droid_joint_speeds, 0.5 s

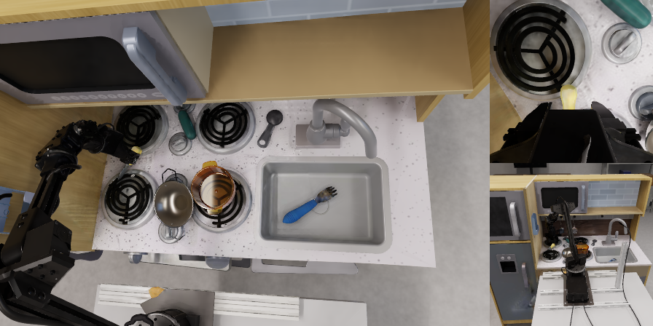R joints 25 25 10 -7 51 56, 341 139 127, 12 -7 -99, -44 -90 0, 41. Camera 153 -249 767, 25 19 -95, 6 -98 -18

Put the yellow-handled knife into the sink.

[0.01, 0.05, 0.00, -0.01, -0.05, 0.02, 0.25]
